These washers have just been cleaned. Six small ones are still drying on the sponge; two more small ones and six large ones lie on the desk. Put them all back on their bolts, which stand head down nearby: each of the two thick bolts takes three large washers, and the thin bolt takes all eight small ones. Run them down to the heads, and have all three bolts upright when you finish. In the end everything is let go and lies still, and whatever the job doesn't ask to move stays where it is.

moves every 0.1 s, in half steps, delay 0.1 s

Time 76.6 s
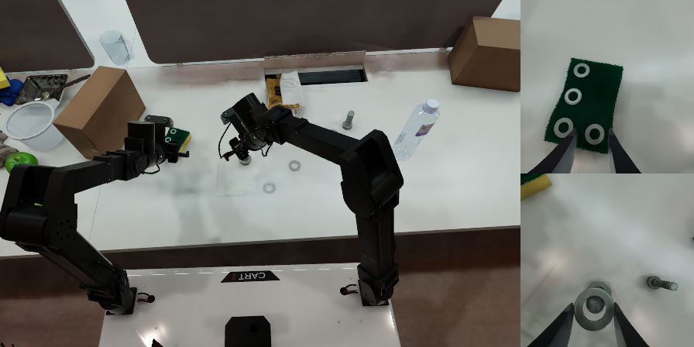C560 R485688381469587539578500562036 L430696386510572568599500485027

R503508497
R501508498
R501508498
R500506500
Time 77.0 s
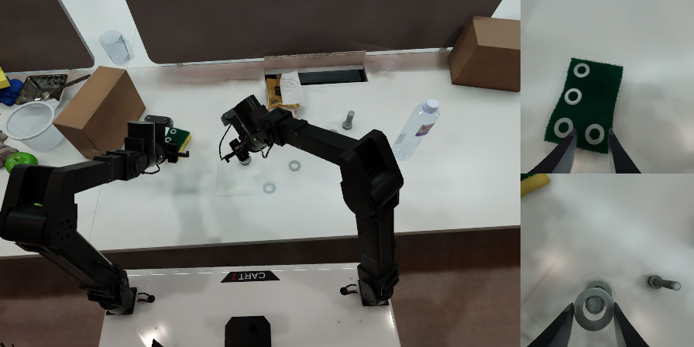C560 R485690380469587539578500562036 L430696386510572568599500485027

R501508498
R501508498
R501510498
R501510498
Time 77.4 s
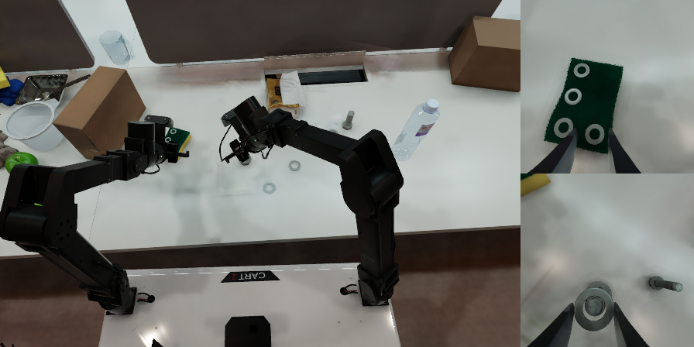C560 R485690380469587539578500562036 L430696386510572568599500485027

R501512498
R500514500
R500518500
R501522498
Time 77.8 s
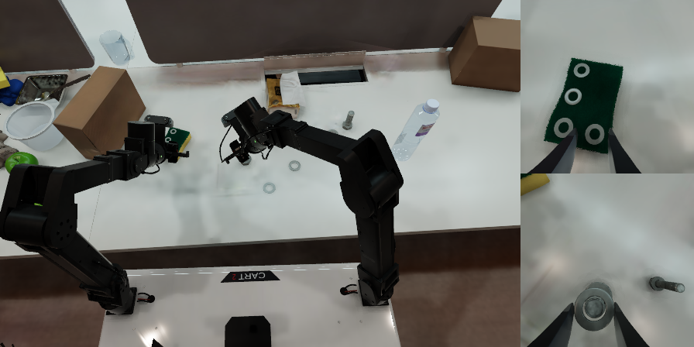C560 R485691381469586539578500562036 L430696386510572568599500485027

R501522498
R500522500
R500520500
R503520500
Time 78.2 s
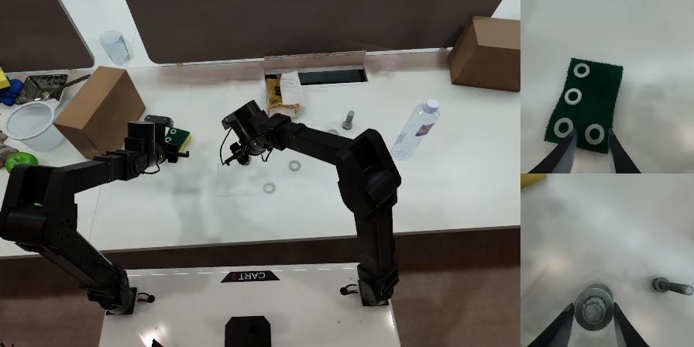C560 R485694381469587539578500562036 L430696386510572568599500485027

R503520500
R503518500
R503520500
R503522500
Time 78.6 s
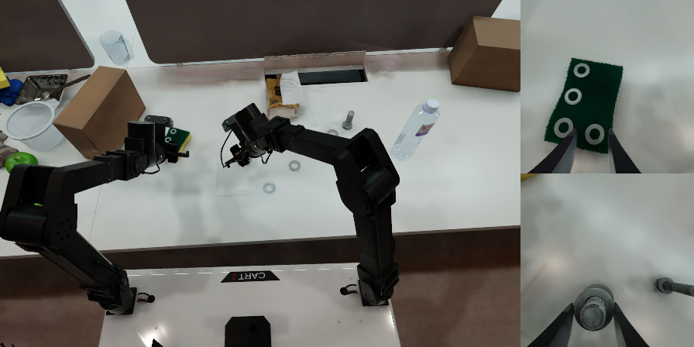C560 R485696381469587539578500562036 L430696386510572568599500485027

R503520500
R503520500
R502520501
R503520500
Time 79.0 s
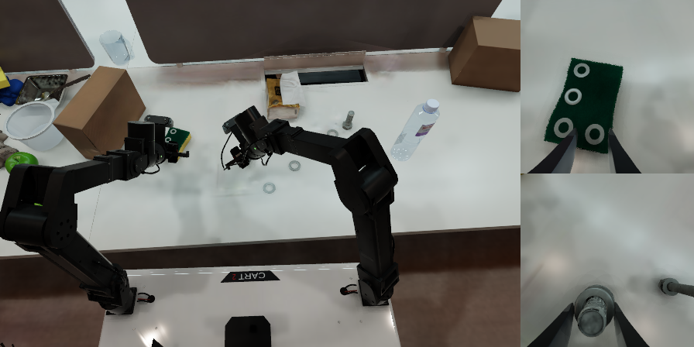C560 R485699381469587539578500562036 L430696386510572568599500485027

R503516500500500497514
R503512500500500497514
R503508500498498499511
R504508498
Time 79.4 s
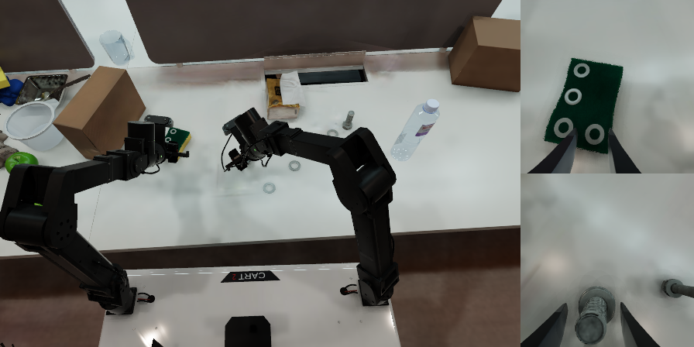C560 R485700381469586539578500562048 L430696386510572568599500485027

R504508498
R504508498
R503504500
hold
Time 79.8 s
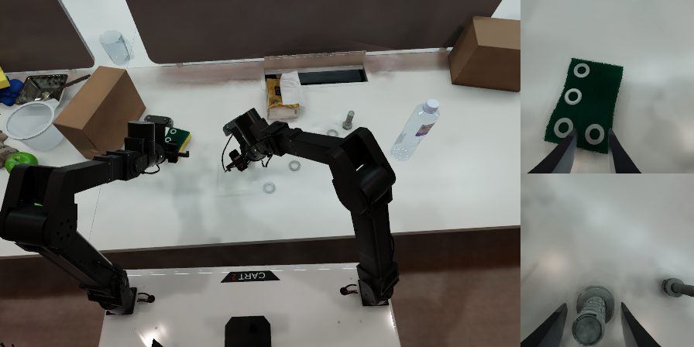C560 R485701381469587539578500562048 L430696386510572568599500485027

hold
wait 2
R508490491500502500500 L498508499
R513480482500506500500 L500518497
R534470484503516503500 L500524497
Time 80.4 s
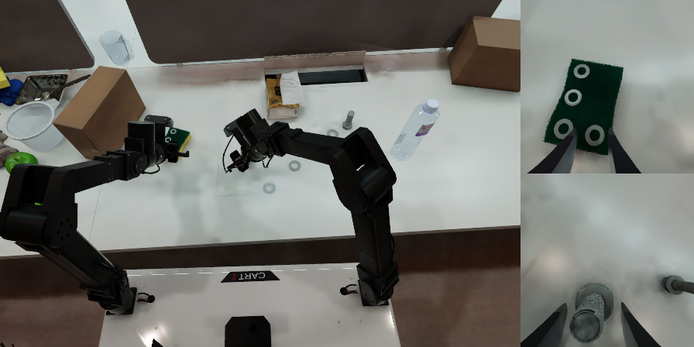C560 R486701379470587538578500562048 L430696387510572569599500485027

R552466491507526504500 L500524497
R568474510509528505500 L500518497
R573482525509526505500 L500514497
R571486531507524504500 L500512497
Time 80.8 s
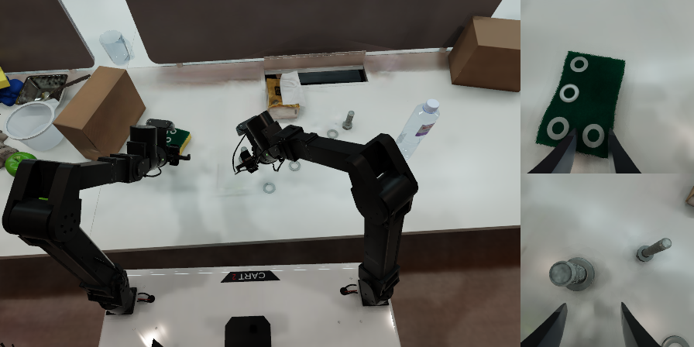C560 R496697378473586544585500552048 L430700387510572569599500485027

R569490530507522504500 L500510497
R566492530507522504500 L500508497
R568494531507522504500 L500506497
R569494532509522502500 L498506496497500500472
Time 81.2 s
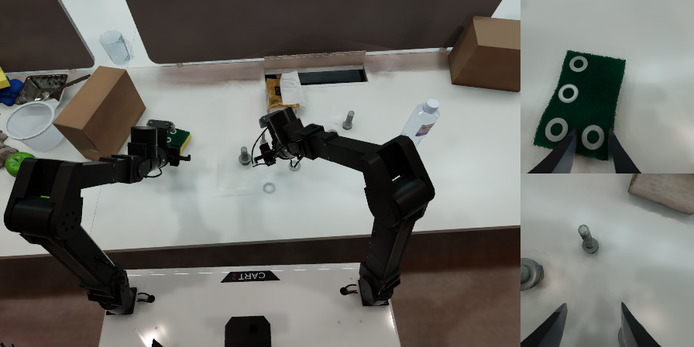C560 R510696383479585549592500540048 L430701387510572569599500485027

R568494534510522503500 L500506494497500500472
R568494534509520502500 L500506494497500500482
R568494534509520502500 L500506494499500502482
R568496534509520502500 L498506496499500502482
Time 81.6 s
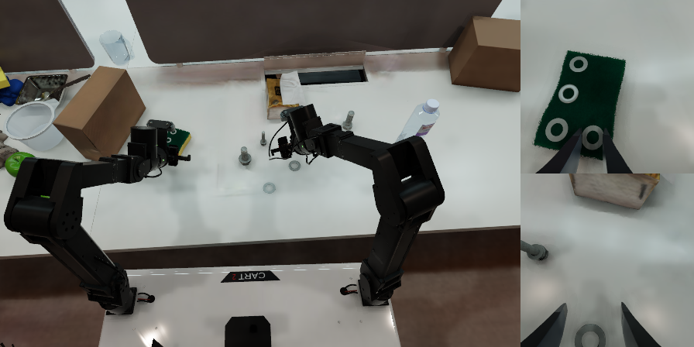C560 R523697388485583554596499527048 L430701387511572569599500485019

R565498534509520502500 L500502497
R567498535509520502500 L500492500
R568502537509520502500 L498484499
R565506534507520501500 L500478500
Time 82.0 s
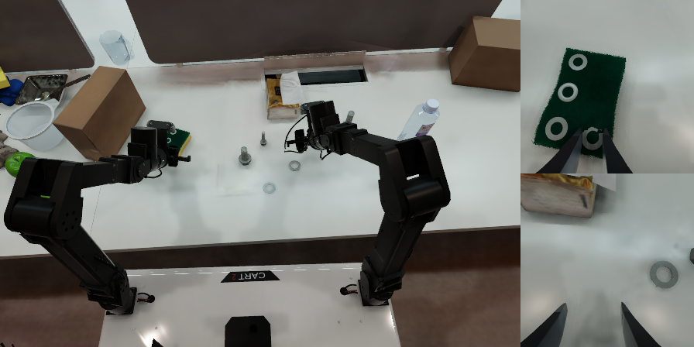C560 R536697394491580559599500515048 L430701386510573568599500485019

R565508534507520501500 L509474505
R567508535508522499500 L518474507501502498490
R564506536508522499500 L523476507
R551512530508520499500 L542474509497508500490
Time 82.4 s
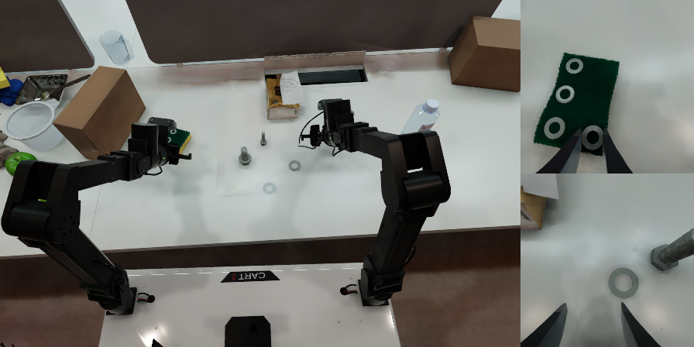C560 R549700400499579562600499503048 L431698386511574567599500483019

R538518524508518499500 L562472513494514500490
R523514517507514501500 L552480510494512500490
R512504510504508501500 L553490505493510502490
R505496507 L563486509493512502490
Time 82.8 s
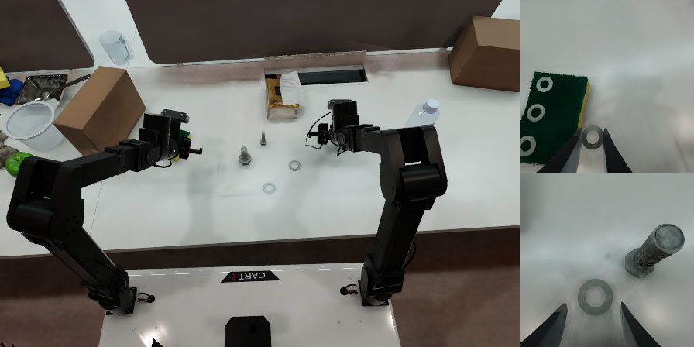C560 R555704403505577564600499493048 L442694388515576563597501475019

R503494505 L576480512494514500490
R503496505 L546488507497506500490
R503496505 L545490506497506500490
R502494504 L558488509496508502490
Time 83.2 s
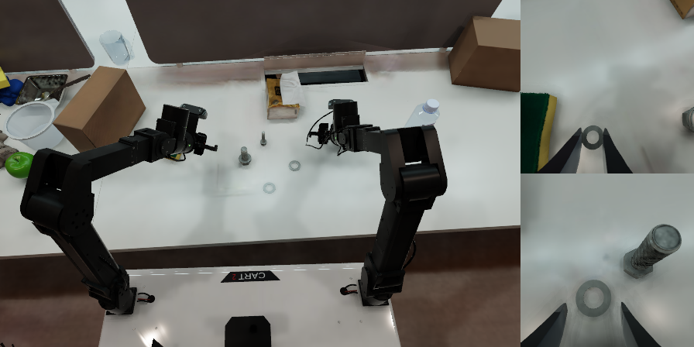C560 R555704403505577564600499493048 L453693390519579559595501468019

R502496504 L576482512494512500490
R503496503 L549488507494508500490
L545490506496506502490
L558488509496508502490
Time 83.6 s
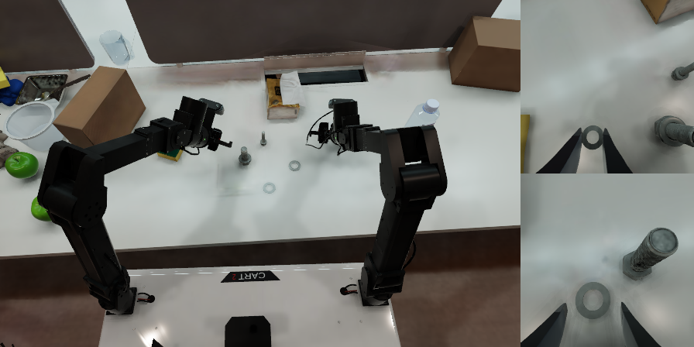C560 R556703404505576565600499492048 L463691391522580555592501462019

L578484510494512500490
L550488506497508500490
L546490505496508502490
L560490509493510502490
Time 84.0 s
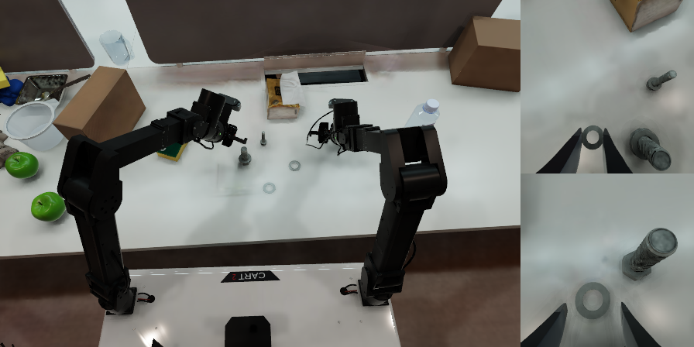C560 R556703404506576565600499492048 L475689394524583551590501456019

L578486510493512502490
L550492503496508502490
L541494501496508502490
L543492508496508502490
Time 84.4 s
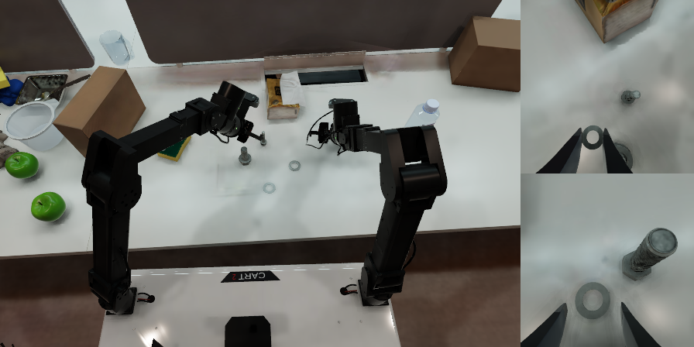C560 R556703404506576565600499492048 L486688395526585547587501450019

L549490507497508500490
L544492501497508500490
L533492501497506500490
L523494501
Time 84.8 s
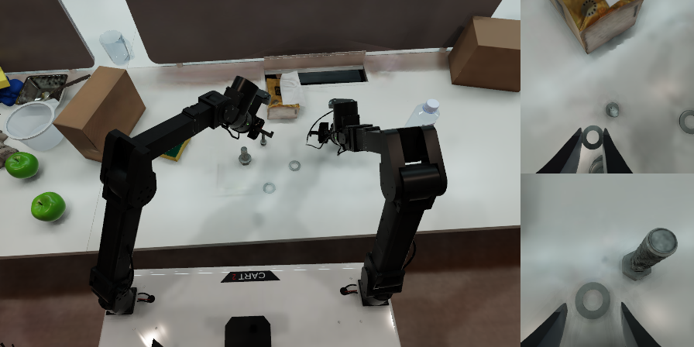C560 R556703404506576565600499492048 L493688397527586544584501446019

L520498501499504502490
L517500501499506502490
L517502501499506502490
L517502501
